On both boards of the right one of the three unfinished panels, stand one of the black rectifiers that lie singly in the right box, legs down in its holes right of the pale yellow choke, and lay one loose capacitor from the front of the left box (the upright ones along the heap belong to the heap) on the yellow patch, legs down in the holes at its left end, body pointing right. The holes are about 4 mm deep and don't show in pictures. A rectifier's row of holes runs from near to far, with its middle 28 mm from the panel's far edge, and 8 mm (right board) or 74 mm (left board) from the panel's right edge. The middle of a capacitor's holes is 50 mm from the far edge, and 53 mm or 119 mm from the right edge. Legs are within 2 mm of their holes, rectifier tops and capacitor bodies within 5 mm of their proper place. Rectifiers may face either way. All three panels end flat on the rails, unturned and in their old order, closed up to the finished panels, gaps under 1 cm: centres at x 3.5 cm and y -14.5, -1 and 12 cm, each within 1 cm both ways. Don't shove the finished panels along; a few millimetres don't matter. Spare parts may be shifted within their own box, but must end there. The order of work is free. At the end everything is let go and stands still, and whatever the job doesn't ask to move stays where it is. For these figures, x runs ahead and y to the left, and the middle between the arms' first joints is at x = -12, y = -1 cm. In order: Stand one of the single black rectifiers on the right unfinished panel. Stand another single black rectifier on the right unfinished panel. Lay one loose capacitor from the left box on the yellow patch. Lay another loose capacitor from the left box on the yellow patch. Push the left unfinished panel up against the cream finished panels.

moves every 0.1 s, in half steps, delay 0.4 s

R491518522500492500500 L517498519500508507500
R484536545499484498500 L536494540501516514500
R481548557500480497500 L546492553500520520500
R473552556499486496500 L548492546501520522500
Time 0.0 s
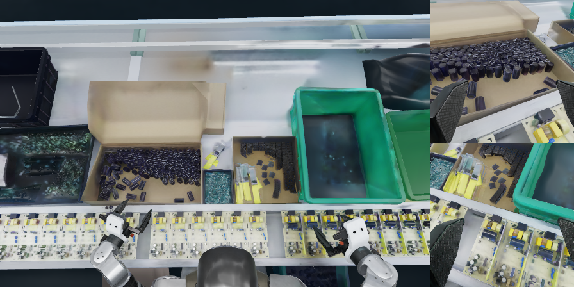C567 R581693276469561573593504536083e589687212 L443716290537530588593493463082e452721221

R463552554498490497500 L548496539501522522500
R455550550496490498500e508504534 L546494533501522522500
R449552545493490498460e507500535 L546490527501522522500
R445550543495494496460 L547490522503522520500
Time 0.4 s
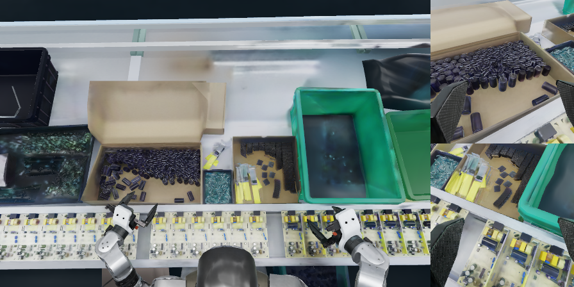C567 R578699284462560570590504544083e591689217 L450715297543532584589501454082e449721225

R445544543496496498464 L546490517503522520500
R444550538492498496483 L549488511503522520500
R444554538490498493494 L549484505504522522500
R447554536490500493500 L550482502503520520500
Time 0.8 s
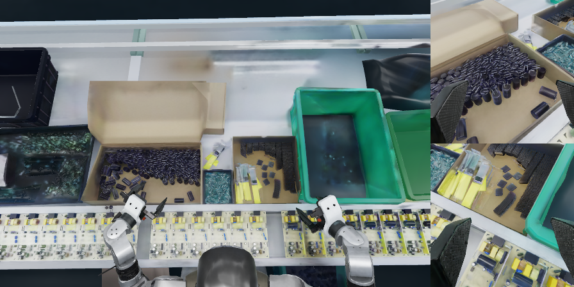C567 R572707292461562568588503548060e592691222 L457714302550536579582510443082e447719230

R452560537485500491500 L530488502503512513500
R459564539483502491500 L511494501502504506500
R464566538481502489500
R474574535477502487500 L498496504
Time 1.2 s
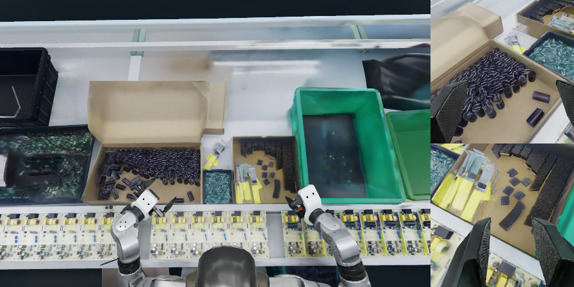C567 R561715301463566566587501549034e592693233 L467712303556542571570521432082e444717234

R478580534472500484500 L498494504
R490570530474500482500 L498494504
R501564524470500480500 L498496501
R507554520470500480500 L498498501
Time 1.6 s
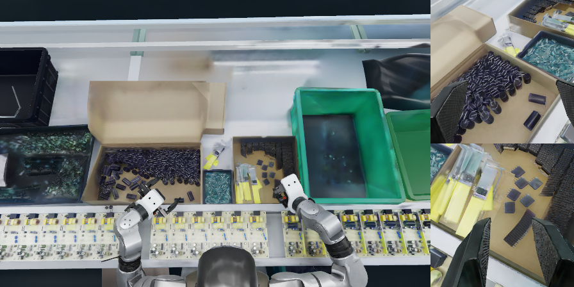C567 R554724308466572561588500548034e590694244 L468711303557544569568522430082e444716235

R508540517475500484500
R509536511483500488500
R507526512492500493500
R501518514496498495500
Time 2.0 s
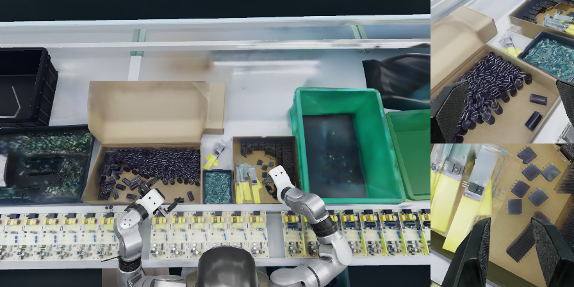C567 R551736314474585546587501549034e584696257 L468711303557543570568524430082e444716235

R499508518
R496504518502498499500
R496500518502498499500e495486514
R495498516e495486514
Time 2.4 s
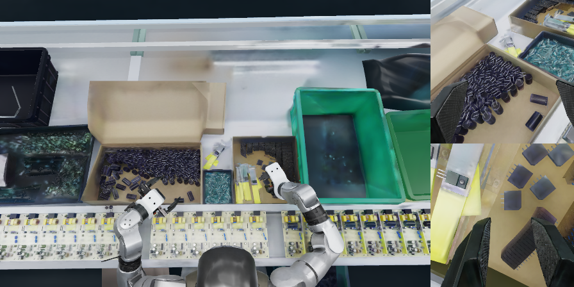C567 R553743314478590537588501548034e581696262 L468711303557543570568524431082e444716235

R495500514502498499500
R493502513
R496496511
R499492511
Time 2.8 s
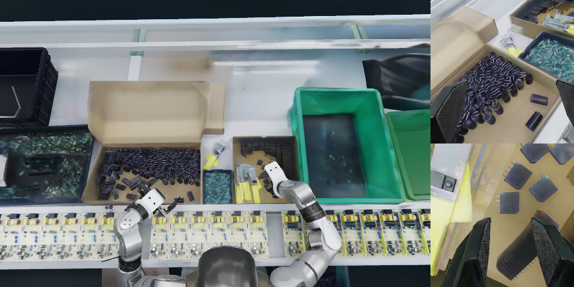C567 R553746316480591536588500548034e579696264 L468711303557543570568524431082e444716235

R499490508
R500490510
R499488508
R499490508
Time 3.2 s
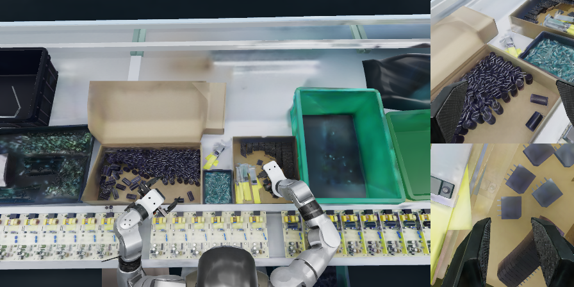C567 R552747317479591534587502549034e579696265 L468711303557543570568524431082e444716235

R498490507
R498490507
R496492505
R498494504
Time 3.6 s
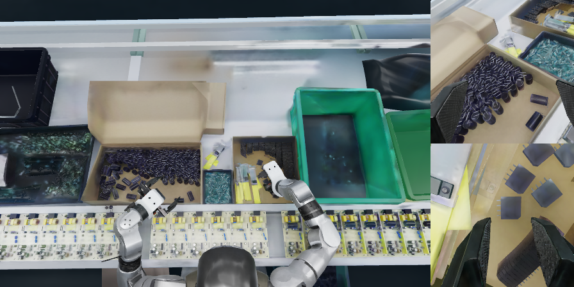C567 R552747317479592534587502549034e578696265 L468711303557543570568524431082e444716235

R500496503
hold
hold
hold
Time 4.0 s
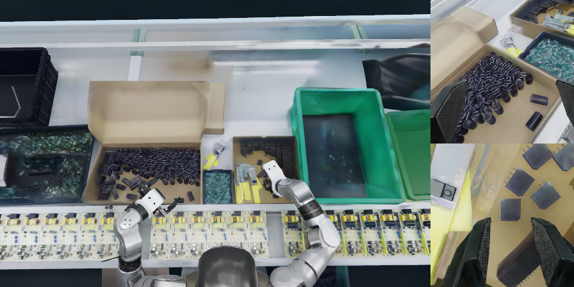C567 R552747317479591535587501549034e578695265 L468711303557543570568524431082e444716235

R498506504497502500500
R495512506
R496516505
R498518501
R498516504
R495516504
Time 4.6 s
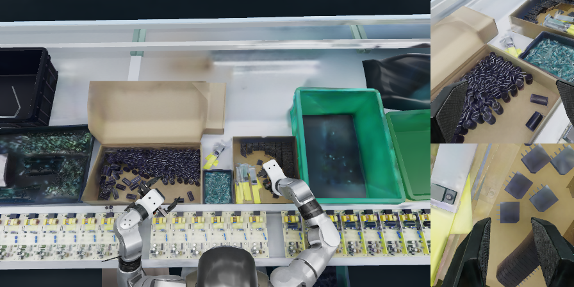C567 R552746318479591536587501549034e578695265 L468711303557543570568524431082e444716235

R497514502
R497512502
R497512502
R497510500
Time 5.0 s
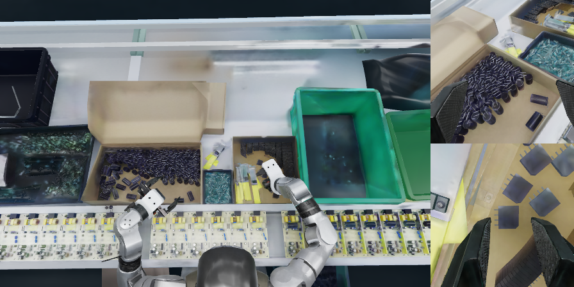C567 R552749319480591535588500548034e577696266 L468711303557543570568524431082e444716235

R499508498
R499506498498498501495
R499506498498498501495
R499506498497500500493
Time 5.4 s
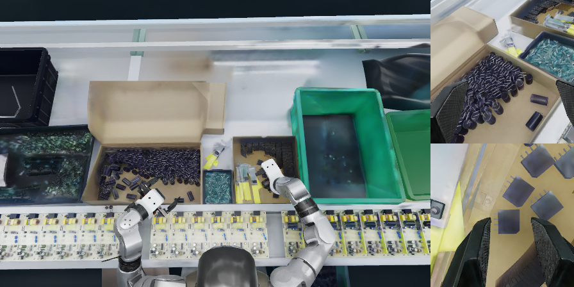C567 R551750320480591536588500548034e576697267 L468711303557543570568524431082e444716235

R500504500499500498493
R500502500499500498493
R499502498500500500493
R499502498500500500493
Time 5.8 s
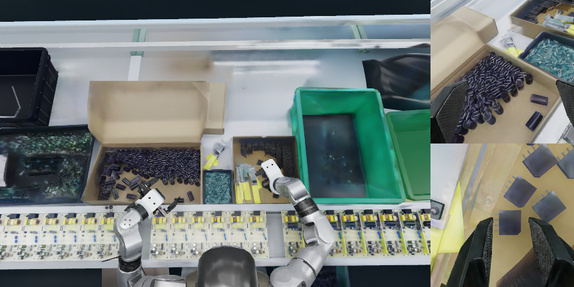C567 R551750320479591535587501549028e576697267 L468711303557543570568524431082e444716235

R499502498500500500495
R499502498500500500495
R499502498500500500506
hold
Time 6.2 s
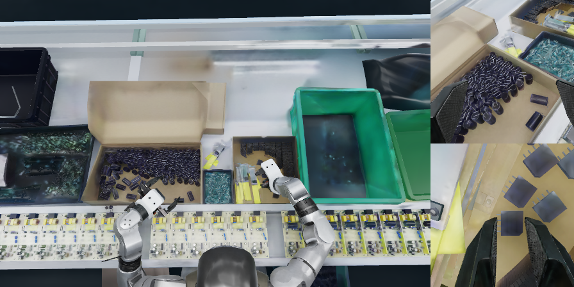C567 R551751320480592535587501549023e576697267 L468711303557543570568524431082e444716235

hold
hold
R500488497 L517484502499506511500
R501474494 L534468504499512521500
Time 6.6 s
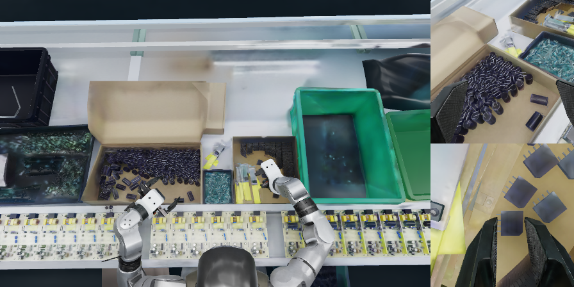C567 R551751320480591535587501549022e576697267 L468711303557543570568524431082e443715236

R504450492 L549466508496516528500
R505430494 L555476506495516526500
R500434497509486505500 L555486506494516528500
R496450498517472509500 L555492506492518529500
R488464504525464509500 L550500509492516529500
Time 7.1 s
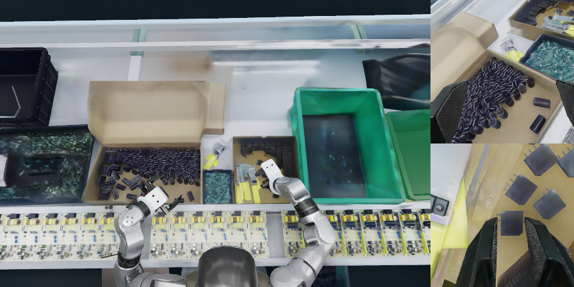C567 R551748318480592534587501549022e577695266 L472705305555547568561532428082e441711242

R479476506526460508500 L547506509492514529500
R469480509526460508500 L543512510492512529500
R470482510526460508500 L539512511493512530500
R467484510526460508500 L535516513493512530500
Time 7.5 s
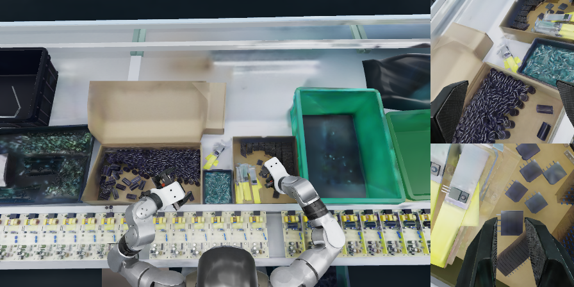C567 R552739318474589538583500556022e580691264 L481700306554555564549542423082e439702252

R469484509528460506500 L534518514494512532500
R468486507529460505500 L532518516494510532460
R468486504528460504500 L532516516496510531460
R468486502528462504500 L528518514493510530463
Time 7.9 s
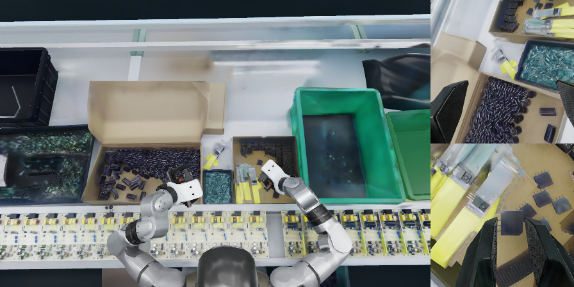C567 R546736319459581542568496574022e583690261 L490699308550565558532548418082e441693261

R470486500526462505500 L525518513495512529483
R469486496526462505500 L523516513495514529493
R470484493528460504500 L520514513495516529500
R471484489528460504500 L514514515494518525500
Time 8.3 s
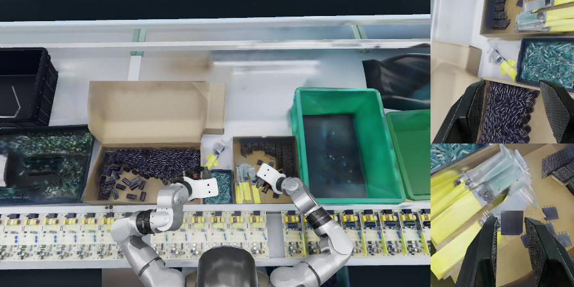C567 R539734319444571542546484587022e584692260 L498701309541575552513552415039e447684269

R472484486528460504500 L508516514493522520500
R474484482527462502500 L501516512490526513500
R474482480528462501500 L499510508489528509500
R475482477528462501500e496516495 L494508502487528500500
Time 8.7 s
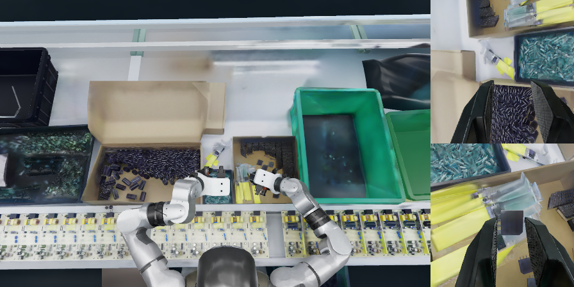C567 R533731318432563538526472593022e584693259 L502704311533583545494549413032e451679272

R475482474528462501500e495518496 L490510493485526494500
R478478474530462502500 L494504482483524485500e475502481
R480476475531464501500 L499494476484522482500e477498483
R480480470531464501500 L503492468481518479500
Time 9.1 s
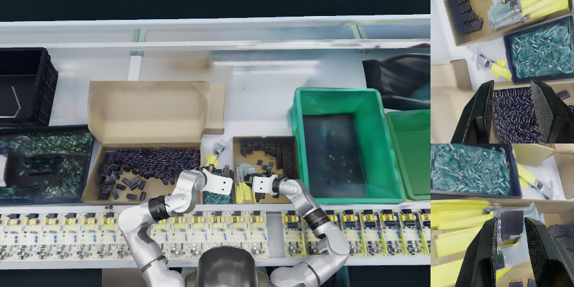C567 R528729314423556530505458591022e583695259 L502708311533588533477542412032e451678272

R480480467530464500500 L508494464479518479500
R482480466530462500500 L509486463479514476500
R483480465530464500500 L512480463478512474500
R482478463531464501500 L514478462476508475500
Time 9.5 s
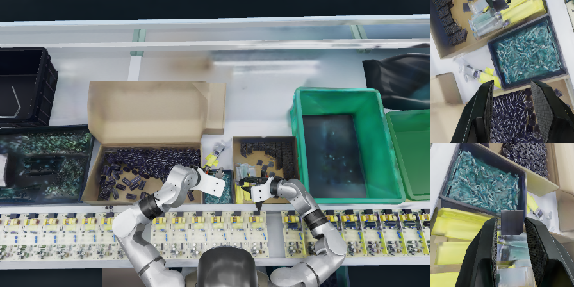C567 R524726309417551523488445582022e583697259 L500711308541589520469534411032e448679270

R481476462533464500500 L515476463475506477500
R480476460533464500500 L516476468473506478500e496492495
R480474460533464500500 L514478472471506479500e499492498
R481476462531466501500 L510482480474504482500
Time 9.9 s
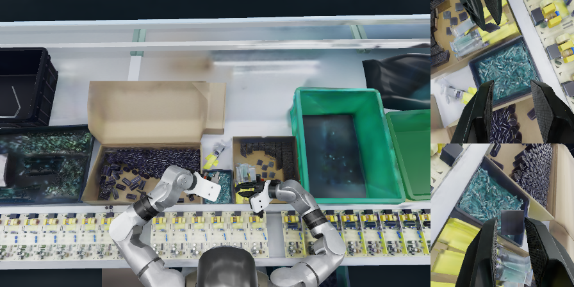C567 R521724303413549512471432567022e582698259 L502711300553585503465525410032e445682268

R483480468527470502500 L510486487475504484500
R486482473521476501500 L508488491479504486500
R491486485514486502500 L506490498487502490500
R493488488511488501500e497506500 L507494500492500493500
